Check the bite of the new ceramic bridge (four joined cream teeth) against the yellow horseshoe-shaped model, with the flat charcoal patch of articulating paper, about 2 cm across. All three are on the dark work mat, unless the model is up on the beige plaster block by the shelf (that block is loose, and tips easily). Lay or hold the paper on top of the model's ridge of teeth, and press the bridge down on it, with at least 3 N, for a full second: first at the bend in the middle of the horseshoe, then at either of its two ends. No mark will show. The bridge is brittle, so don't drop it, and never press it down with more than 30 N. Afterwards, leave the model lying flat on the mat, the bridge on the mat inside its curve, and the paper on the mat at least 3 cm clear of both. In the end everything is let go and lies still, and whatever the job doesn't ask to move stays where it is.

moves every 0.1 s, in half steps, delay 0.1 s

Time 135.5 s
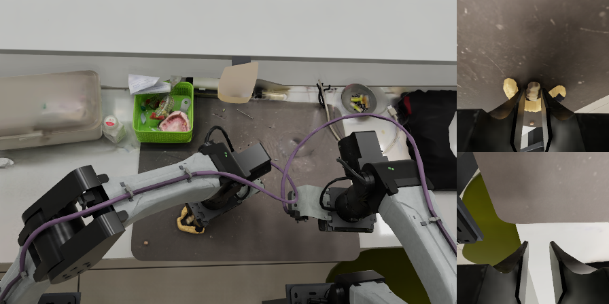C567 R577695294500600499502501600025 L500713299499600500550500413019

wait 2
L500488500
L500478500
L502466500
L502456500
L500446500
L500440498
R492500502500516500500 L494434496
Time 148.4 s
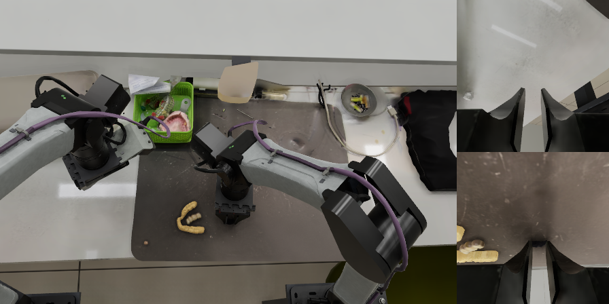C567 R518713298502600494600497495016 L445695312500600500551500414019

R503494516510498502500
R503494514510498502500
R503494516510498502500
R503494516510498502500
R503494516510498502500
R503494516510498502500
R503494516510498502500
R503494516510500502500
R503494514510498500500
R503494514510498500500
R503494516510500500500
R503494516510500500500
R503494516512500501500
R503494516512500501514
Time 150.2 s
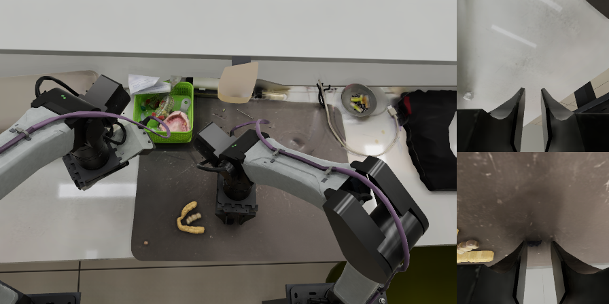C567 R519713298503600494600497495028 L445695312500600500551500414019

R493494518512500505500
R495484518512500505500
R493472518512500505500
R493462518512500505500
R495452518512500505500
R491442520512500507500
R491432520512500507500
R493420518512500507500
R499412512512500505500
R516404491510500502506
R533400474508500502506
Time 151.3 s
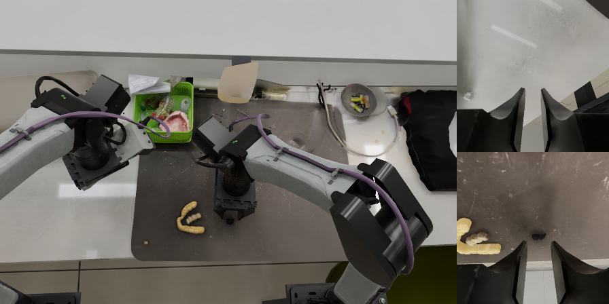C567 R518708299501600496600499495030 L445695312500600500551500414019

R546398460506500502508
R556404449504500500505
R550430454
R538452468
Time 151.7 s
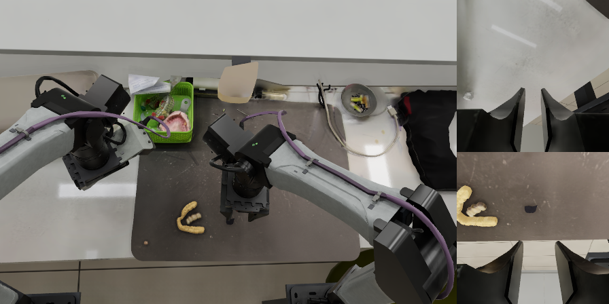C567 R522698296498600500600502495039 L445695312500600500551500414019

R525468479
R521472485
R519472487
R517470489
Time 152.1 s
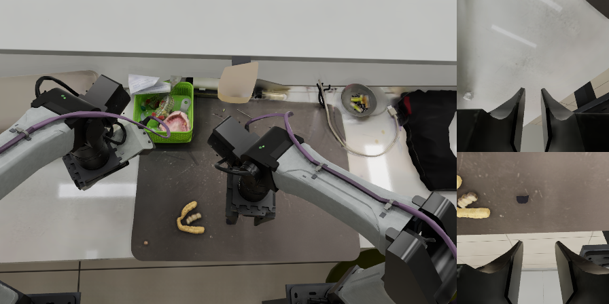C567 R524696294499600498600501495039 L445695312500600500551500414019

R514472491
R510478494
R504488498
R500496502
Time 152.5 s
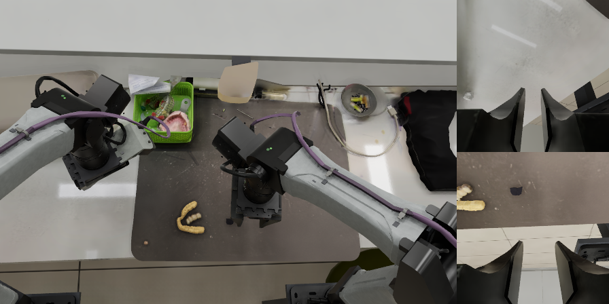C567 R526693292500600499600500495039 L445695312500600500551500414019

R496498504
R494498504
R494498504
R494498504
R494498504
R494498504
R496498504
R496498504
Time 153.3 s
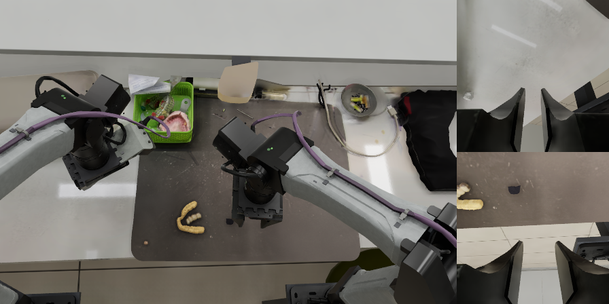C567 R526693292501600499600499495039 L445695312500600500551500414019

R496500502
hold
hold
hold
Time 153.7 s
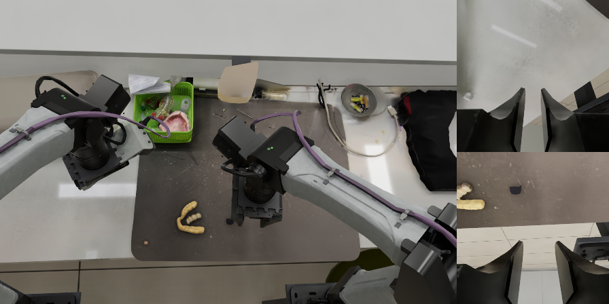C567 R526693293500600499600500495039 L445695312500600500551500414019

hold
hold
hold
hold
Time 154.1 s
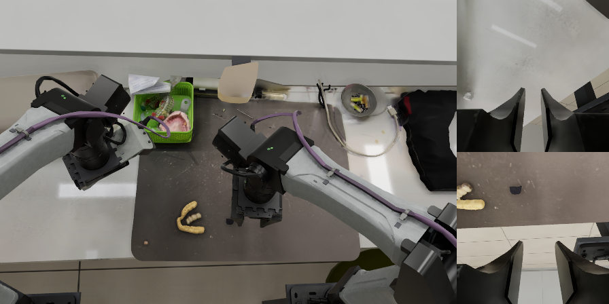C567 R526693293500600499600500495039 L445695312500600500551500414019

hold
hold
hold
hold
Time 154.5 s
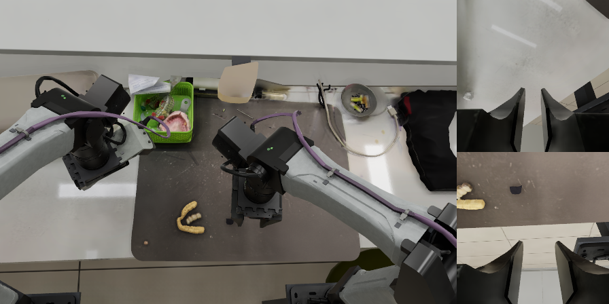C567 R526693292500600499600500495039 L445695312500600500551500414019

hold
hold
hold
hold
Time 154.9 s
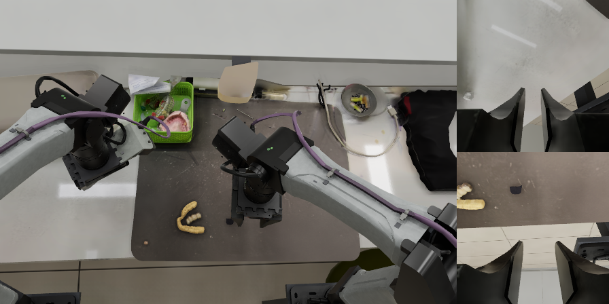C567 R526693292500600499600500495039 L445695312500600500551500414019

done
